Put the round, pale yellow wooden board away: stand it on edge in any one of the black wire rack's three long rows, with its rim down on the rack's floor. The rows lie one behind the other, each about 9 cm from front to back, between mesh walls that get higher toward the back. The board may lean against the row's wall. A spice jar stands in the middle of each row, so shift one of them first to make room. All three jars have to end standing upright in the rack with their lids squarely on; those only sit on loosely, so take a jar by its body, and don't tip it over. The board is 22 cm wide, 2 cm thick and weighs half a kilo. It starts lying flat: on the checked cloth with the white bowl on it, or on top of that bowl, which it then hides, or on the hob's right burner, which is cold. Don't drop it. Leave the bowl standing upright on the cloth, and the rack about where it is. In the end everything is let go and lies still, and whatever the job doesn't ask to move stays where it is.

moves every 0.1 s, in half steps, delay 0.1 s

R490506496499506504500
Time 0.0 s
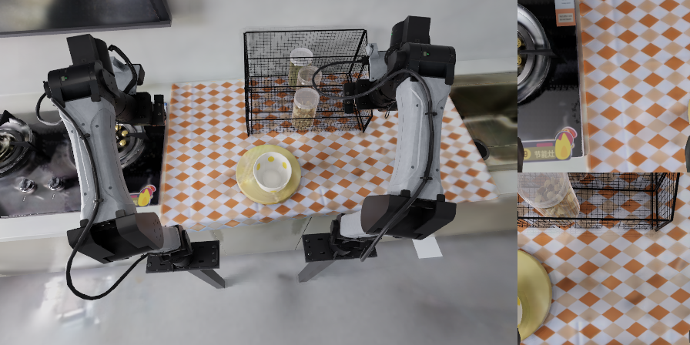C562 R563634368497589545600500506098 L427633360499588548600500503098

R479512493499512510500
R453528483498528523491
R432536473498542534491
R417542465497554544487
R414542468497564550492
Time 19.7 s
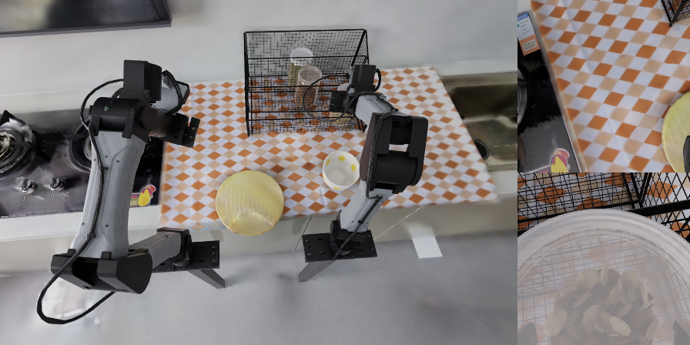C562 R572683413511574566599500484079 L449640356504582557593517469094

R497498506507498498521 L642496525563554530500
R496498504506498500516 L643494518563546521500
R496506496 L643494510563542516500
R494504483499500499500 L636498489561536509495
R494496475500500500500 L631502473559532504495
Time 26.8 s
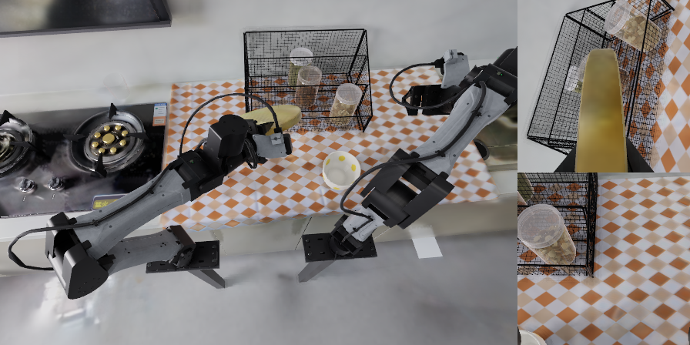C562 R602637375494571570600501507098 L507640360563538568524574436020

L559344557483566445490
L555350561485564444490
L552356564488562444490
L548368566486558442490
L542376566485558444490
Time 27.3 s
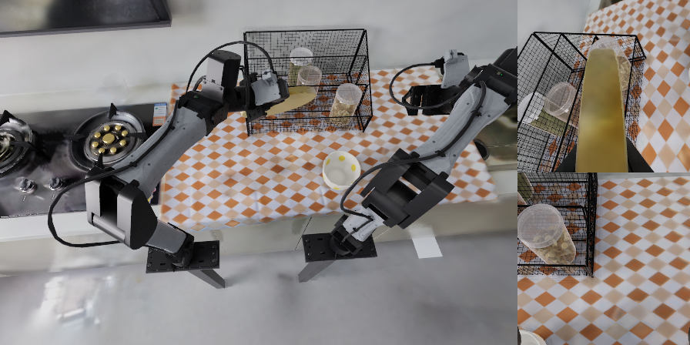C562 R603637375494572570600501507098 L513635379581541542523544413020

L537380566483556445490
L531382563482554447490
L524384548486550451490
L518388531489548454490
L511392505498544459490
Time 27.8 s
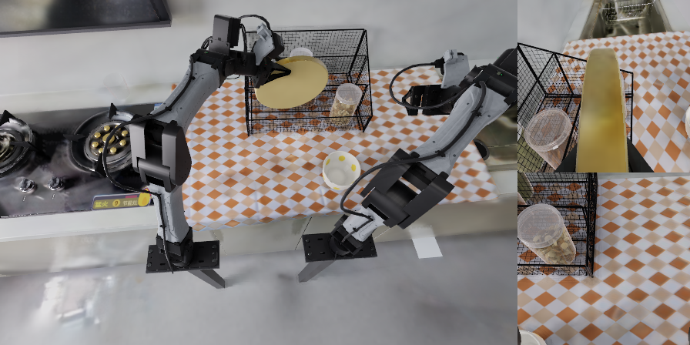C562 R603637375495572570600501507098 L519633403594530517515509402020

L505396489504540465490
L501400470512534470490
L498402465519530474490
L496406463524526475490
L495408468525524477490
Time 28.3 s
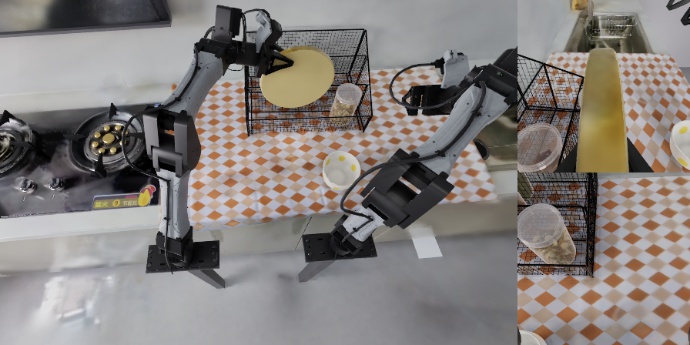C562 R603637375494572570600501507098 L520631405596525508509498400020

L495410470528522477490
L495410470529522478490
L497414472529522478490
L497422472526520481490
L501442473521518484490
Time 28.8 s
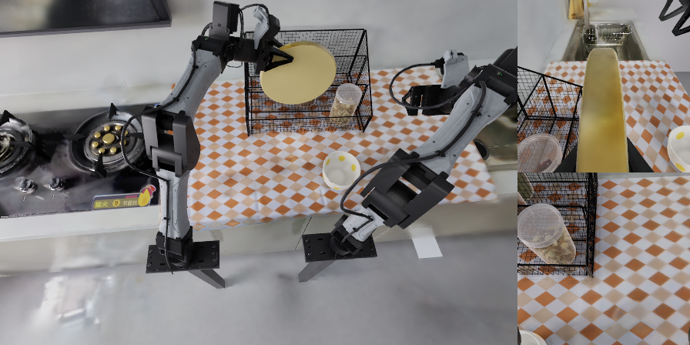C562 R603637375494572570600501507098 L519625405598519506506503400020

L501460476514514488490
L501472479510510493490
L500482483506504497490
L500488489
L500496494
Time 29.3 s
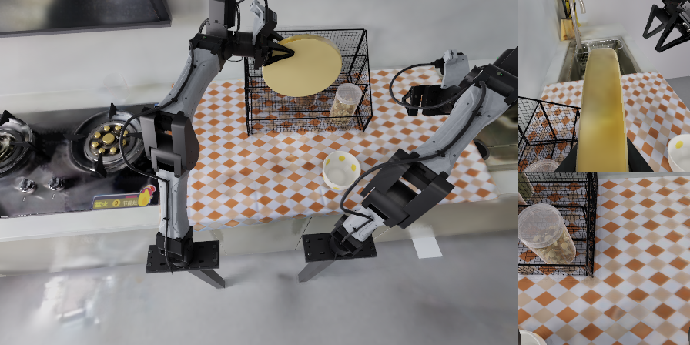C562 R603637375494572570600501507098 L520620402599514501500509400020

L500508500
L502518504
L502520507494498503490
L502516507
L503510506
